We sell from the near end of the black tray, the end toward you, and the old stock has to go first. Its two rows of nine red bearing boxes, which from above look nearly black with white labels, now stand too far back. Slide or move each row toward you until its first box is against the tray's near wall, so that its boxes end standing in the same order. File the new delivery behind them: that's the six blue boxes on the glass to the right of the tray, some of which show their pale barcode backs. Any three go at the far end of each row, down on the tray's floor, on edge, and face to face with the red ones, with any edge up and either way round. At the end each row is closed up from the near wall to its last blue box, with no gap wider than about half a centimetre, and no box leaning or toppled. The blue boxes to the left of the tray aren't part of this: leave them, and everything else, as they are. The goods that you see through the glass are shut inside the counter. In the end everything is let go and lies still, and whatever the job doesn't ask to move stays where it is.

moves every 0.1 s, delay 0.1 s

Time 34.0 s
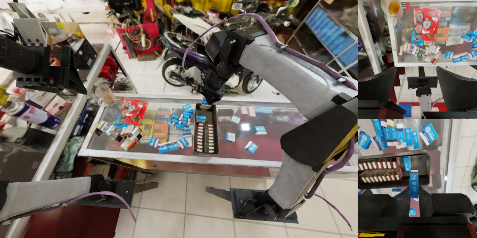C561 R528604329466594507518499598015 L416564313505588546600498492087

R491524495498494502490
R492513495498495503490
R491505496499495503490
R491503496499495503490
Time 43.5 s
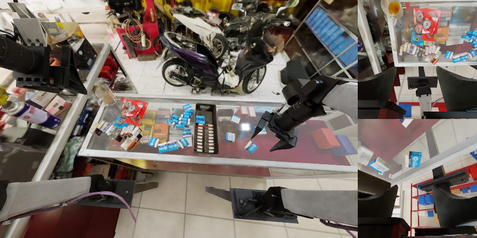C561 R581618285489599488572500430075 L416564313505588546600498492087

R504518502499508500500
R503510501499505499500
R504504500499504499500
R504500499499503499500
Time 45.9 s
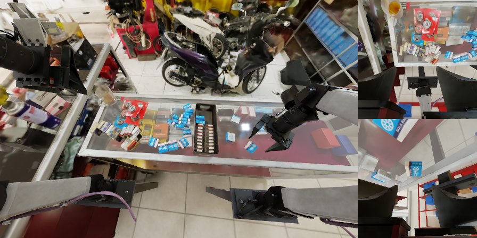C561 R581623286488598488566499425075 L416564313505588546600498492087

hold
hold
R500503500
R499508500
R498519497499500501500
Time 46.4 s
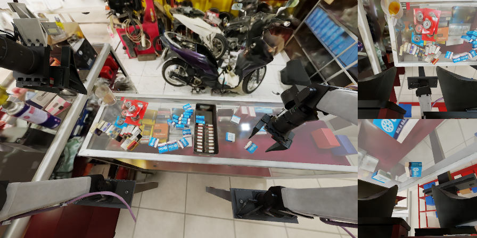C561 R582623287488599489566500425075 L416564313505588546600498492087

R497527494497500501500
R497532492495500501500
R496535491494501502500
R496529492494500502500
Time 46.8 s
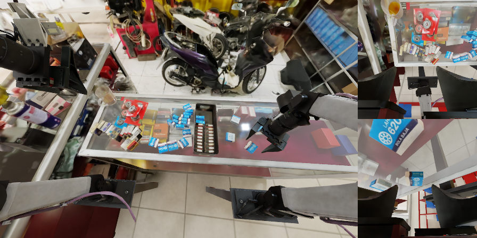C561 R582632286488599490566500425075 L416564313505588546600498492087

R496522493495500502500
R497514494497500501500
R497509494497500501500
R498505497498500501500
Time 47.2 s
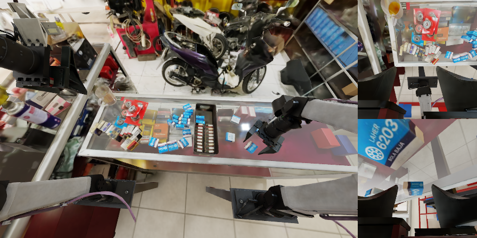C561 R582636286488599489566499425075 L416564313505588546600498492087

R499503501499500500500
R499503501499500500460
R499503501499500500460
R499503500499500500468
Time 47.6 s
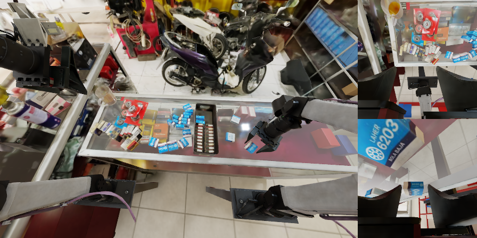C561 R582636286488599489566500425039 L416564313505588546600498492087

R498503500499500501487
R499502500499500501487
R499502500499500501487
R498498500500500500490
R499493500501500498490
R499479501504500495490
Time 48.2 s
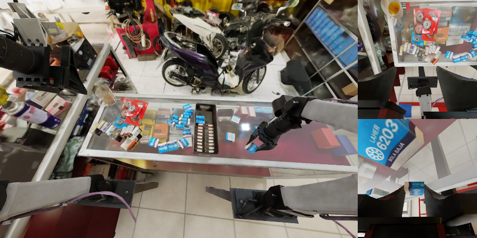C561 R582636286488599489566499425039 L416564313505588546600498492087

R499465502507500492490
R501457511514495487490
R504457522520491482490
R508468534525485478490
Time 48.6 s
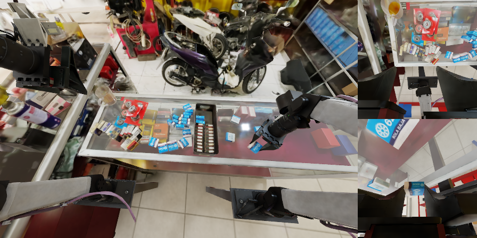C561 R581625287500600500568500427039 L416564313505588546600498492087

R511478540527481475490
R513486541528478474490
R514493531526476474490
R515496526526475476490
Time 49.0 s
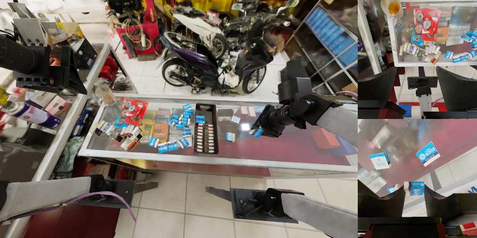C561 R584619304520589540582507443039 L416564313505588546600498492087

R515496525526474477490
R513497525527474479490
R511499524527473480490
R510503523526473483490
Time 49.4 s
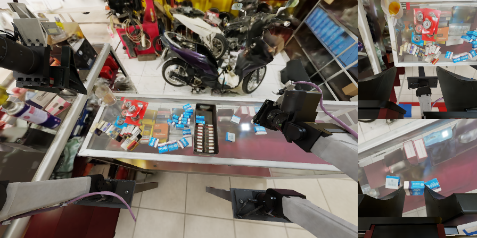C561 R590616317525558577593507465039 L416564313505588546600498492087

R507506523525471486490
R501512521521472490490
R494521517516472493490
R488535508507478497490
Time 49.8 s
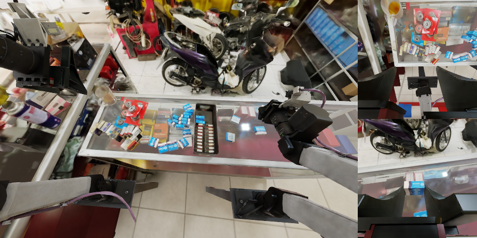C561 R597613328514523596599501485039 L416564313505588546600498492087

R485546502501483499490
R485546497497489500490
R489541495495492500490
R492530495496495500490
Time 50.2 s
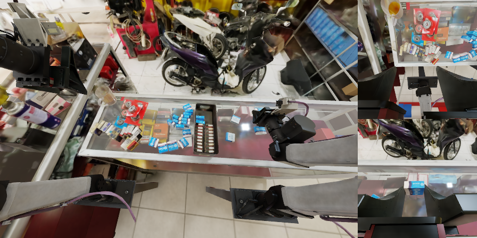C561 R595625329503521598600501496039 L416564313505588546600498492087

R494524497498496500490
R495516497498497499490
R495512496497497500490
R495511495496497500490
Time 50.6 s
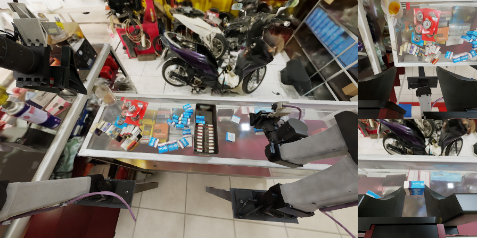C561 R595628329502519598600500497039 L416564313505588546600498492087

R495511495496497500490
R495511495496497500490
R495511495496497500490
R495511495496497500490
R496510496497498501490
R496511496497498501490
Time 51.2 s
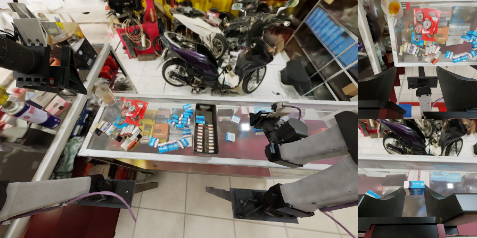C561 R595628329502519598600500498039 L416564313505588546600498492087

R495511496496498501490
R496511495496498501490
R496510495496498501490
R496511495496498501490
R496510495496498501490
R496510496496498501490
R496510496496498501490
R496510496497498501490
R496510496497498501490
R496511495496498501490
R496511495496498501490
R496510496496498501490
R496511496496498501490
R496510496496498501490
R496510496496498501490
R496510496496498501490
R496510496497498501524
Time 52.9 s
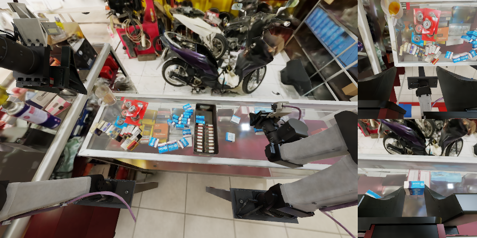C561 R594628329502519598600500498039 L416564313505588546600498492087

R496509496497498501524
R496509496497498500518
R497506497
R497505497
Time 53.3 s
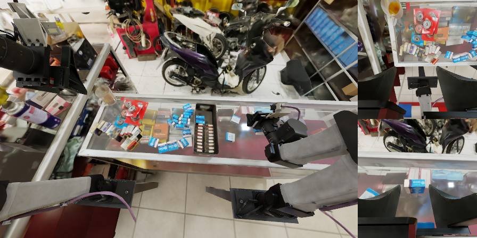C561 R594630328501521598600500499062 L416564313505588546600498492087

R497505497
R497505498
R497501498497499500500
R497497498495499500500
R498477501494499499500
R499461505493499498500
R500445510491496497500
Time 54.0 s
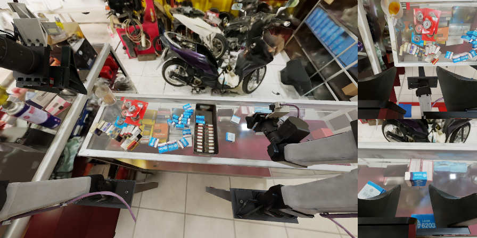C561 R593632324500539592600505499062 L416564313505588546600498492087

R503432517491493495500
R502440519493479493500
R501456518494467493500
R498475513493457492500
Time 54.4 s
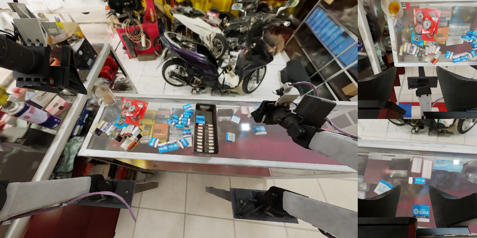C561 R594619325489558581599505510062 L416564313505588546600498492087

R493483513493450492500
R492483514496447490500
R494482517499446488500
R497484518502446485500
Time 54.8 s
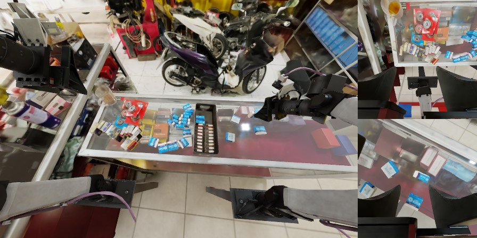C561 R592618322457575550585514551062 L416564313505588546600498492087

R499488520504446484500
R499492518506445482500
R500496517506445481500
R501498514506448480500
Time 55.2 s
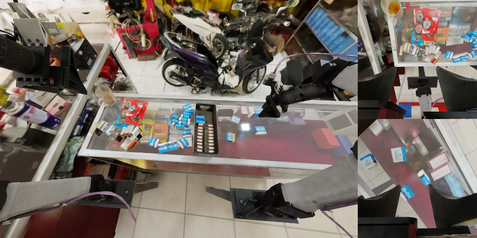C561 R592615323448583519549511586062 L416564313505588546600498492087

R503500513506451480500
R503509511506460483500
R504517511506468486500
R504529510504479491500
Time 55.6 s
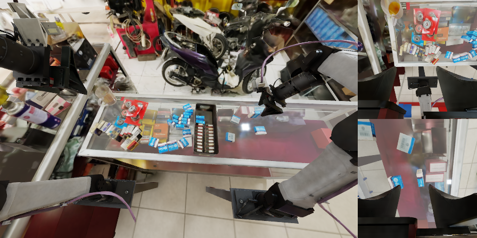C561 R592616325459591501511504599062 L416564313505588546600498492087

R502537509502487495500
R498537502498493498500
R495531499497495500500
R494519499498496501500
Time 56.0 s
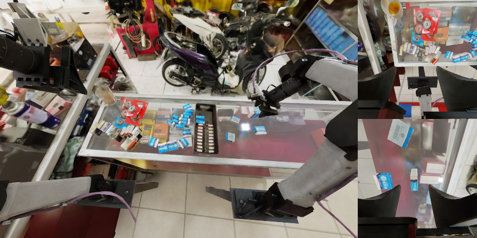C561 R595625327463593501503501600062 L416564313505588546600498492087

R494511500499497501500
R494508500499497501500
R494508500499497501500
R494508499498497501500
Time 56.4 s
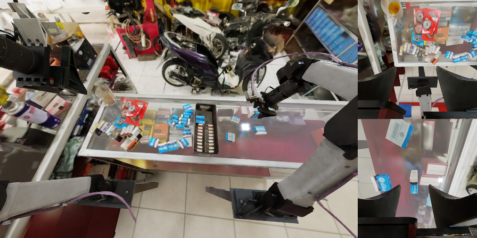C561 R595626327464593500502500600062 L416564313505588546600498492087

R494508499498498501500
R494508500
R494507500
R494507500
R494507500
R494507501
R494507501
R494507501
R494507501
R494507501
R495506500
R497503500
R498501500
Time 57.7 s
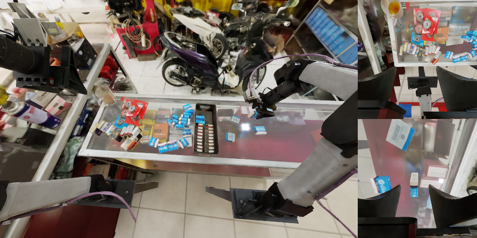C561 R593628327463593499501502600062 L416564313505588546600498492087

R498501500
hold
R498501500
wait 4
R499501500500499501460
R499501500500499501460
R499501500501500500460
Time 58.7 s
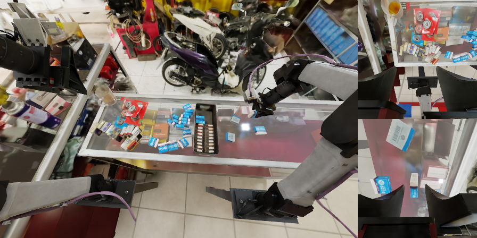C561 R593628327463593498500502600023 L416564313505588546600498492087

R500500501501500500477
R499499499500500501486
R499499499500500501486
R499499500500500500486
R499493500
R500487500
R497470501
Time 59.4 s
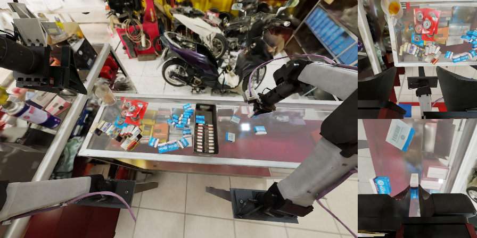C561 R593628326463593497500503600015 L416564313505588546600498492087

R495453503
R478446505506502499490
R461447501507503499490
R444451494506505499490
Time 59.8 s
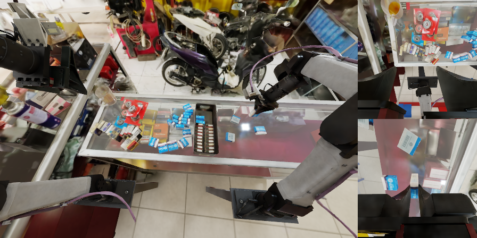C561 R587619325463593494498506600015 L416564313505588546600498492087

R437456489505507500490
R435464483503509501490
R436470481501511501490
R436471481501512501490
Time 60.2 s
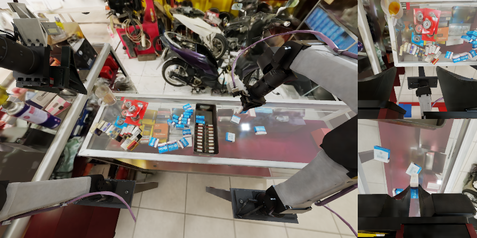C561 R564609322465593497498502600015 L416564313505588546600498492087

R437470481501512501490
R439470480501512501490
R440470482501512501490
R456486494503512501490
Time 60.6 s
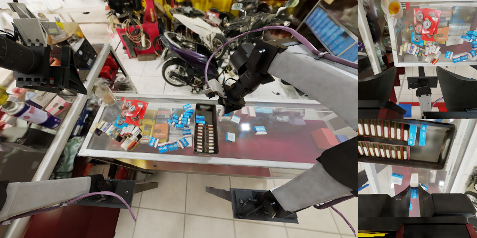C561 R541605315465594495501505600015 L416564313505588546600498492087

R469500506504511501490
R488507509503510501490
R498513505500507499490
R502510501498505499490
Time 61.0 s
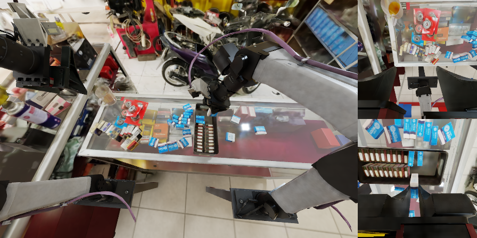C561 R532607317463593503508500600015 L416564313505588546600498492087

R502505500499504499490
R502500500
R502498500
R502497500
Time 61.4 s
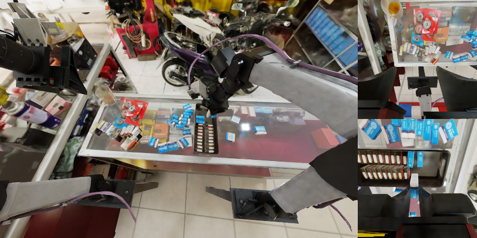C561 R533609317463593502510502600015 L416564313505588546600498492087

R502497500
R501496500
R501496500
R501496501
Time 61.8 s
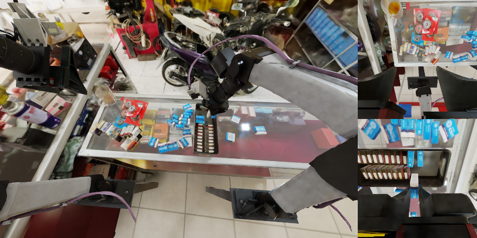C561 R533609317464593502511502599015 L416564313505588546600498492087

R501496501
R501496501
R501496501
R501496501
R501496500
R500496500
R500496501
R500496500
R500496500
R500496501
R500496500
R500496501
R500496501
R500496500
R500496501
R500496501
R501501500
R501505500500500500490
R502516498
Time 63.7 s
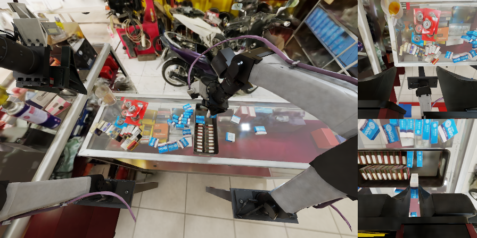C561 R533610317464593502511502599015 L416564313505588546600498492087

R502524498
R503531496
R502531496
R502530497
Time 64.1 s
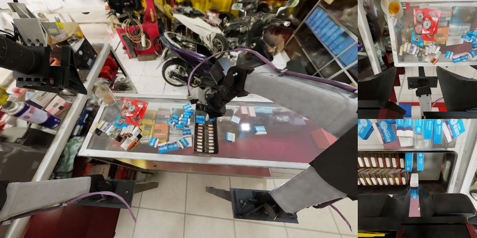C561 R533619317464593503511501599015 L416564313505588546600498492087

R502530497
R502526497
R503523496497500498490
R502516497497500499490
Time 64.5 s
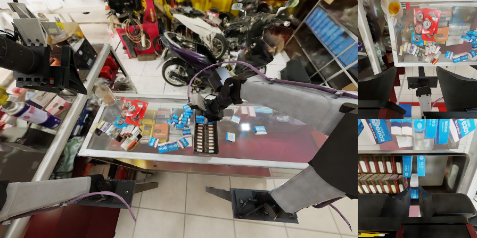C561 R533627317464593504511500599015 L416564313505588546600498492087

R502510498
R501507499
R501506499
R501506499
R500506498
R500506498
R501506498
R501506499
R501506499
R500506499
R500506499
R500506499
R501506499
R501506499
R500505499
R500505499
R500505499
R500505499
R500505499
R500505499
R500505499
R500505499499500499514
R500505498499500499513
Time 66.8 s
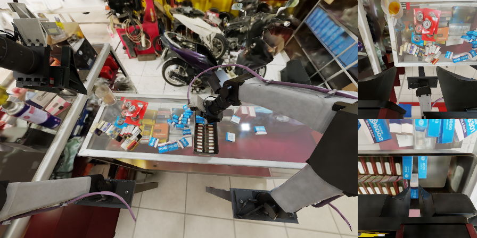C561 R533628317464593503511501599016 L416564313505588546600498492087

R500504499498500499511
hold
hold
hold
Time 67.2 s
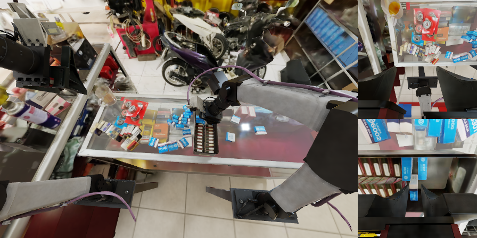C561 R533629317464593502511502599027 L416564313505588546600498492087

R500494501502500501500
R500490501503500501500
R499477503506500503500
R498464504510500504500
R498446506512500505500
R498432506513501505500
R505442510510513501505
R511455514508524497505
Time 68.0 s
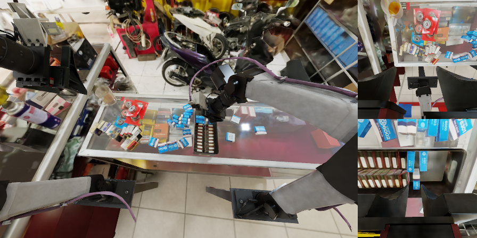C561 R533617317463592509514496599029 L416564313505588546600498492087

R522472511503537492509
R529481510499545489507
R533484512497551488511
R534487514496553489507
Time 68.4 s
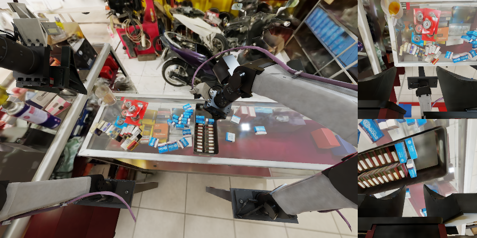C561 R540612317478596515548497588042 L416564313505588546600498492087

R538493514494555489510
R538495513493556490507
R537494514493555492511
R536493514493555494507
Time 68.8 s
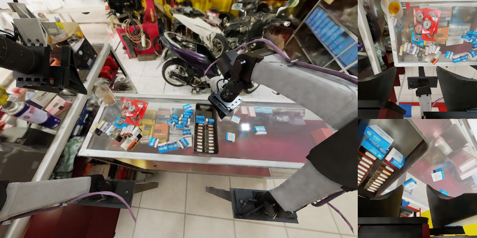C561 R551613318497600507586499551054 L416564313505588546600498492087

R536494513493554496511
R534495513493553497507
R533495512492552499510
R531496511492551501507
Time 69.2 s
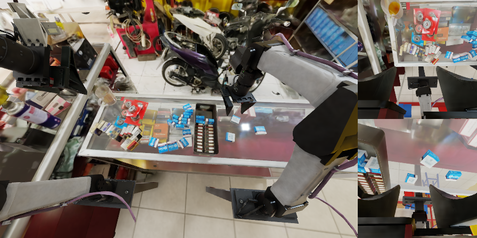C561 R563613320502600492600498499067 L416564313505588546600498492087

R526497510495545503508
R521498509496540504505
R511509509499527503500
R504522510501517502500
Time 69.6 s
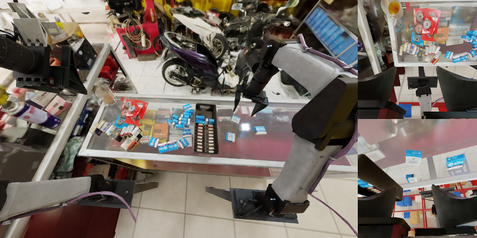C561 R572615321495598483591497458075 L416564313505588546600498492087

R500524507501509501500
R499522499498505501500
R501512499498503501500
R502504499
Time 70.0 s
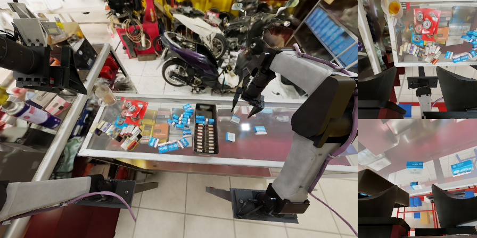C561 R571622323493599484588499452075 L416564313505588546600498492087

R502500500
R503499500
R503499501
R503499501
R503499501
R503500501
R503500501
R503499500
R503499500
R503499500
R503499500
R503499500
R503499500
R502499500
R502499500
R502499500
hold
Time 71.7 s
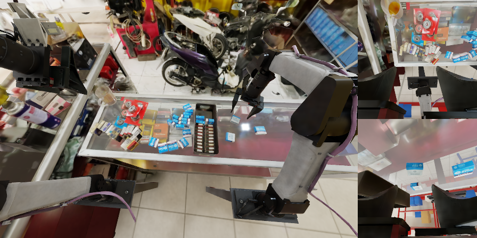C561 R571623323492598484587499451075 L416564313505588546600498492087

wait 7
R500504499
R500508499
R500518497
R500525496498500500500
R500529494
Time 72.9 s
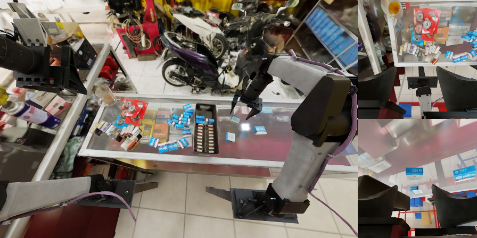C561 R571628323492599485587499451075 L416564313505588546600498492087

R500532495497500500500
R500529495496500500500
R500523495496500500500
R500513497
